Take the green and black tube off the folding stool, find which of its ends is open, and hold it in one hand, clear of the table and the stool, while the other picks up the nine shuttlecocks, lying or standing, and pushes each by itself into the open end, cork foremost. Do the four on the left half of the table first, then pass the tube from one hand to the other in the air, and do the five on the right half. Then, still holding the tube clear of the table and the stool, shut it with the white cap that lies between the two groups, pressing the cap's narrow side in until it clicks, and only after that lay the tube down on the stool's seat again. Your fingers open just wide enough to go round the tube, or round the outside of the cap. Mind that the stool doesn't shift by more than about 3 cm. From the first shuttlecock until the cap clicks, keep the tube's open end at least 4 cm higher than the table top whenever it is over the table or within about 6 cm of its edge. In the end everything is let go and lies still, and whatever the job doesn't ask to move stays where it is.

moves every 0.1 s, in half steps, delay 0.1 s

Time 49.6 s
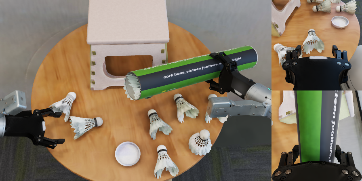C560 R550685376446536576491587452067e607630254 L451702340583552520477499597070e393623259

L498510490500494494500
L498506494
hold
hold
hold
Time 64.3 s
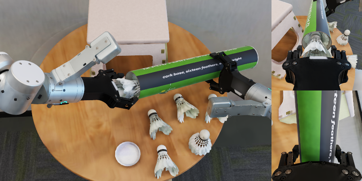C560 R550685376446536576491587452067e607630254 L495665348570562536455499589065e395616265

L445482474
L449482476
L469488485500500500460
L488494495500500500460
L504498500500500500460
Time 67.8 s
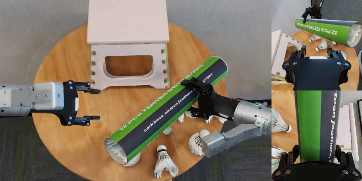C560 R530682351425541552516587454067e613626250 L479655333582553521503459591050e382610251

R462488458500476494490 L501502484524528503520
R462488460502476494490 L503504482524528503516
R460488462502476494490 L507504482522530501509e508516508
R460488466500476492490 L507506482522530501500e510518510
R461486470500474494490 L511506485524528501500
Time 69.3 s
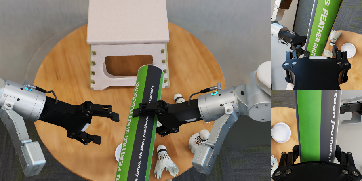C560 R503674330415553501551582476067e602621264 L486660320583555491555422529070e389616259

R492496500502494498490 L506500496506508500500
R490496498500492496490 L506504494508510500500
R486494497500490496490 L508504494508512500500
R488496499502490498490 L508502494508512500500
R490496498500492498490 L508502496510510502500
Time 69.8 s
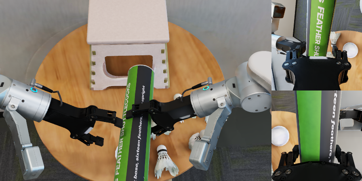C560 R500672329417555495555581481067e599620268 L488661319582556487557420518070e391617260

R492498500500494498490 L506500496506508500500
R496498502 L504500496
hold
hold
hold
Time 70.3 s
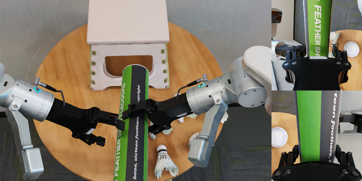C560 R499672329417555492556581483067e597620270 L488661318581557485558420513070e392618261

hold
L516512493
L529524487502498500500
L525520485
L522514489
L522514497
L524514495
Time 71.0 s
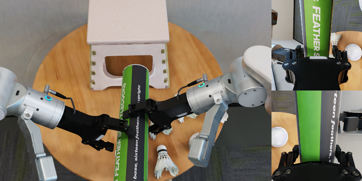C560 R499672329417555492556581483067e597619270 L493665317581557486558420512070e394621261

L518512495
L514508495
L514508497
L514508497
L512508497
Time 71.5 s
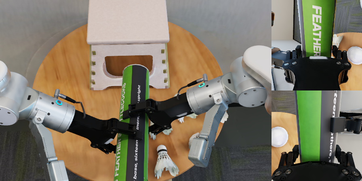C560 R499672329417556492556581483067e597619270 L498668316581557486558420512070e396623262

L512508497
L508504500500500500460
L502502500500500500460e498492504
L502498500500500498460e498490504
L500496500500500500460
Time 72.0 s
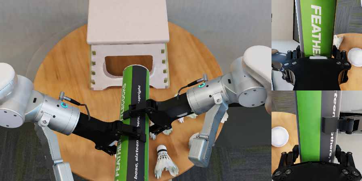C560 R499672329418556492556581483067e597619270 L499670315581557486558420512067e396623262

L500496500500500500460
hold
hold
hold
hold
R500500500500500500514
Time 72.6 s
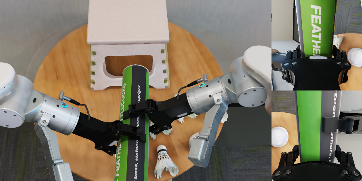C560 R499672329417556492556581483067e597619270 L499669315581557486558420513067e396623263

R502500500
R504498500
R506498500
R518492503
R530484505
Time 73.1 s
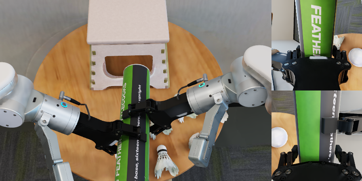C560 R499671328417555491556581483070e597619269 L500669315582556486558419512067e396623263

R550474506500504500500
R562466507498506500500
R570464509498508500500
R548478506
R534496498492516504500 L484508509500484496490
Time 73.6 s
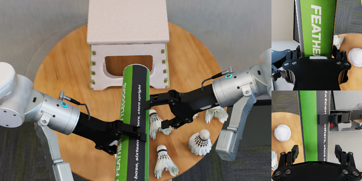C560 R511663330416554494554582480070e604615265 L500669315581556486558419512067e395623262

R526502493486528511500 L469516515500470492490e460500454
R528518489483532513500 L457522512498464492490e453498444
R517522483481532513500 L455522512498464494490
R515524483481532513500 L457518518498466492490
R513522481483532513500 L457518522498466490490
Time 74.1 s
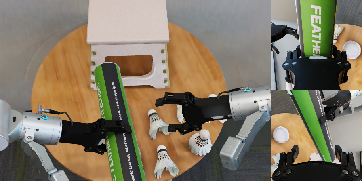C560 R515663329411544510536583458070e613616255 L491672321586551510547416527067e387623252

R515524483483532513500 L455518532498464492490
R513524481483532515500 L454518536498464492490
R513524481483532513500 L454514544498466492490
R511526479480530511500 L452516548498468492490
R509518486486518507500 L469508533500480494490
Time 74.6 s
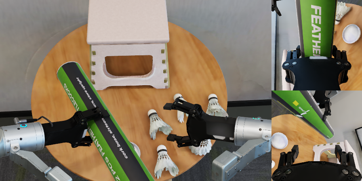C560 R517666327412535531509579439070e619618244 L480676331582545536529413540067e383623244

R509518486490516506500 L470508535500480496490
R510516492488524511500 L462506552500474494490
R509520486486520509500 L464508546498478494490
R509520486488518507500 L466506546498480494490
R509518488488520507500 L462504556500476494490
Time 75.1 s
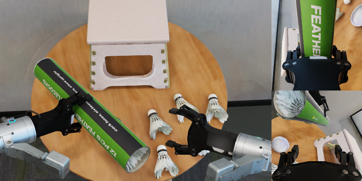C560 R519668325416530544491573432070e622618238 L471678343575542552517413546067e383624243

R507518486486520509500 L461504560500476494490
R507518486486520509500 L463504558500478492490
R509520486486520509500 L461504560500476494490
R507520486486520509500 L459506560500476494490
R505516488492512504500 L478500535502486496490
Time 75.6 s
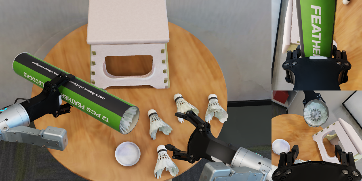C560 R520670324423528557471564429070e623618233 L460679358564538567502412548067e385627245

R505516486492512504500 L478500537500486496490
R510518490488520507500 L468500551500482494490
R507520486486520509500 L459500562502478494490
R503516486490510504500 L476496539502486496490
R505520486488516507500 L497496514
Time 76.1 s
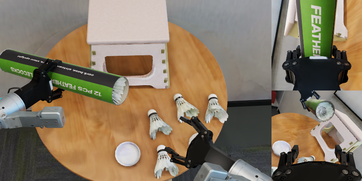C560 R521672322430528566456556430070e624620231 L452680369554536576492412548067e388629248

R509522486484528511500 L502496504
R503528476483530513500 L500496502
R499528474483530515500 L500496502
R497532472481530515500 L502494502
R495534472481530515500 L502496502
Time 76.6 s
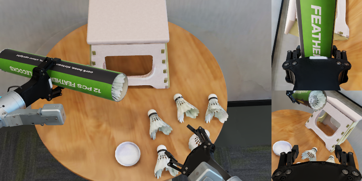C560 R524676320446530579433542439070e623624229 L451680370553536577491412547067e389630248

R493534472481530515500
R491536470481530515500
R487538469483530517500
R487542469483530517500
R484548467481530515500
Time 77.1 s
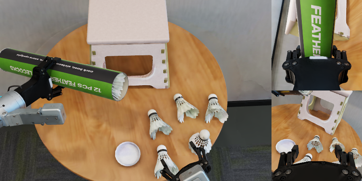C560 R523684314467536587412523457070e617635228 L452680370553536577491412547067e389630248

R486548467481530515500
R484550465481530517500
R486550467483530515500e451554488
R489534478488518509500
R489532484494508504500
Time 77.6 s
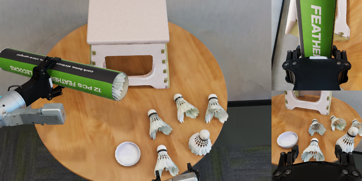C560 R521694308486546588402506481070e607648226 L452680370553536577491412547067e389630248

R495536488496508504500
R495538486494506504500
R497532488494504502500
R498528490496504500500e485518473
R498524492496504500500e483518471
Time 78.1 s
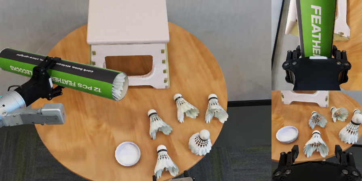C560 R520700307490548587401502487070e603652224 L452680370553536577491412547067e389630248

R499524488494504502500
R500520492
R498520492498504502500
R500518494
R498512494
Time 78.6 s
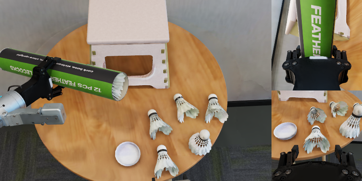C560 R520704306492549587400500491070e600655221 L452680370553536577491412547067e389630248

R500508494e495504484
R498506494e497504484
R500508494
R500506496
R500504496
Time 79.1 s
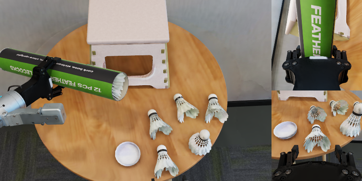C560 R520705305492549587400500491070e599656219 L452680370553536577491412547067e389630248

R500504496
R500502496
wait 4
R497514522
R496528544498498500500
R496526554
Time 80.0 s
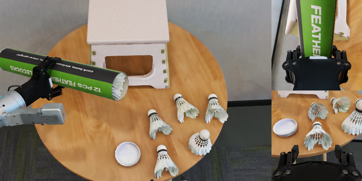C560 R519708307491551586401500490070e598656220 L452680370553536577491412547067e389630248

R498518552
R498512538502502500493
R499504528502502500493
R497500516502500502479
R499498512502500502483
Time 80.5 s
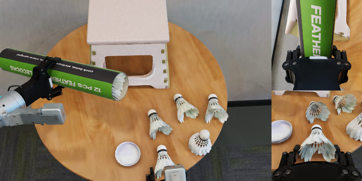C560 R519713315491551586401501490061e595658224 L452680370553536577491412547067e389630248

R500496508500502500490
R500496508
R489456527500484500500
R482416543498468498500
R490396554500464496500
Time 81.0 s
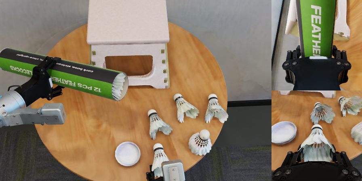C560 R516709317484553583402500481049e597656226 L452680370553536577491412547067e389630248

R490400550500462498500
R494408548500464496500e540450538
R496410548500464496500e532452539
R494416544498464496500
R496418546500466496500
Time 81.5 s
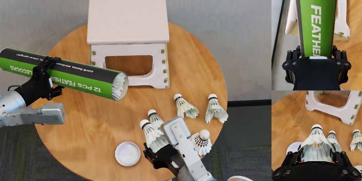C560 R512688326457557570415500447049e608643237 L452680370553536577491412547067e389630248

R496422544500466496500
R498426544500464496500
R498426544500464496500
R498428544500466494500
R496428542498466494500
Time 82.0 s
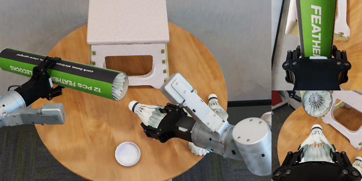C560 R509671334437561548439499421049e611630249 L452680370553536577491412547067e389630248

R492426540498464496500
R497452532502482498500
R501478520
hold
hold
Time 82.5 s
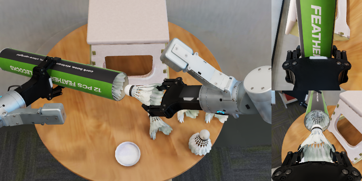C560 R508660340431563536454500411049e608622258 L452680370553536577491412547067e389630248

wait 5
R473508513
R447518524
R457514518500498500500
R465514518
R459516524
R459514518
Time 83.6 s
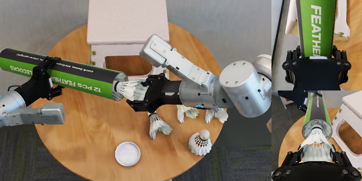C560 R499664344431563536454500411049e601624264 L452680370553536577491412547067e389630248

R469510515
R486506511500500500516
R494504504500500500516
R502502502500500500510
hold
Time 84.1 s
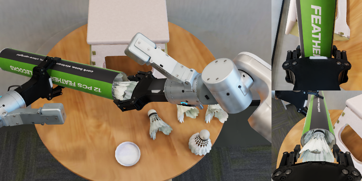C560 R493666347431563535455500411063e597625267 L452680370553536577491412547067e389630248

R526494491
R547484480
R555482477
R553486476
R533494484500500500460
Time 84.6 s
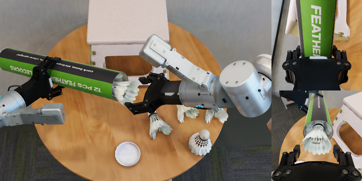C560 R501662343430563535455500411064e602623264 L452680370553536577491412547067e389630248

R518498495500500500460
R500504500500500500460
R494506504500502500466
R476512511500500500478
R465518518498500500493
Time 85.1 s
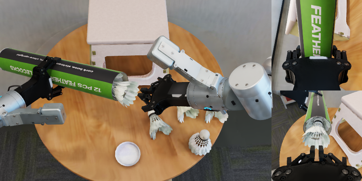C560 R502662343431563536455501411003e604623262 L452680370553536577491412547067e389630248

R453520522
R447516526
R447514526
R449512526
R461510522
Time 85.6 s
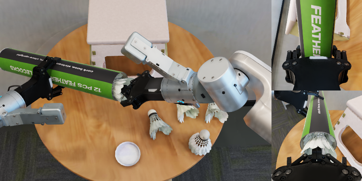C560 R490666348431563535455500411000e594625269 L452680370553536577491412547067e389630248

R469506515
R500496502
R528488489
R553480480
R563476473e552500464
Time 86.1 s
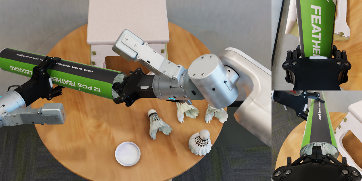C560 R489665349431563535455500411000e592625270 L452680370553536577491412547067e389630248

R561478473e550500464
R563490471500506502514
R567498467500510502508
R565504467500510500505
R551528474502520502508
